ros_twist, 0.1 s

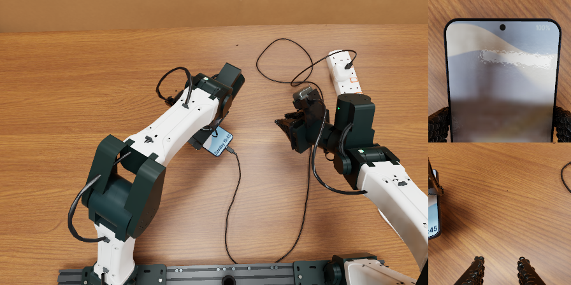R 359 -147 144, 61 53 -60, 57 -81 -14, 24. L 373 66 73, 17 18 -97, 79 -61 2, 76. Camera 66 33 789, 35 0 -94, -2 -100 0

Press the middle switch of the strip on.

right_twist: {linear: {x: 0.070, y: -0.148, z: -0.009}, angular: {x: -0.03, y: 0.25, z: -0.36}}
right_gripper: {position: 0.017}
left_twist: {linear: {x: 0.001, y: -0.001, z: -0.022}, angular: {x: -0.01, y: 0.01, z: 0.05}}
left_gripper: {position: 0.035}
